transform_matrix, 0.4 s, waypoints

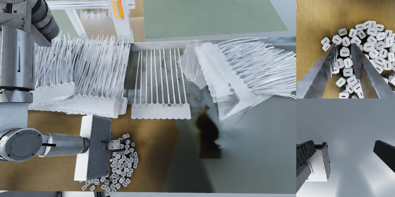R 416 -525 110, 1 0 -100, 0 -100 0, 96. L 468 75 37, 41 -7 -91, -28 -96 -4, 22. Camera 555 -1 556, 13 40 -91, 94 -33 -1
right matrix: 1.000 0.003 0.013 0.416 0.003 -1.000 0.003 -0.525 0.013 -0.003 -1.000 0.110; gripper: 0.096
left matrix: 0.870 -0.276 0.408 0.468 -0.269 -0.960 -0.075 0.075 0.413 -0.045 -0.910 0.037; gripper: 0.022

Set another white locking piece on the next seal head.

left matrix: 0.871 -0.276 0.408 0.468 -0.269 -0.960 -0.075 0.075 0.412 -0.044 -0.910 0.032
